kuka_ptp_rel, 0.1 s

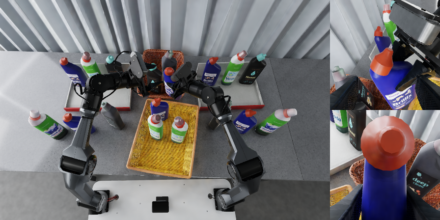R joints 19 103 -100 32 43 -48, 461 -54 255, 61 60 -51, 74 -66 12, 41. L joints -16 110 -122 -51 62 67, 427 15 343, 45 -81 -37, -89 -36 -29, 65. Camera -4 -8 926, 44 -1 -90, -2 -100 1

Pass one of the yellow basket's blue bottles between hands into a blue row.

R: GRIP(0.0)
L: PTP_REL {A1 0.01, A2 -0.03, A3 0.12, A4 -0.02, A5 -0.06, A6 0.03}
L: GRIP(65.1)
